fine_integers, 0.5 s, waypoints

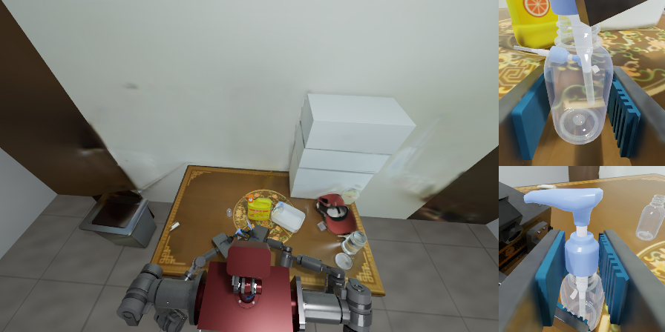R 394 72 92, 35 89 -30, 93 -36 -1, 21. L 395 76 38, 67 -71 -24, -73 -69 1, 32. Camera -114 -7 1245, 68 4 -73, 8 -100 1
39420,7194,9166,-17355,-11791,-12756,2057,39537,7553,3753,19748,-8452,15426,3241

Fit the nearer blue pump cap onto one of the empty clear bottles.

39485,7082,8662,-16959,-11487,-13099,1451,39814,7843,3917,19773,-8515,15443,2651
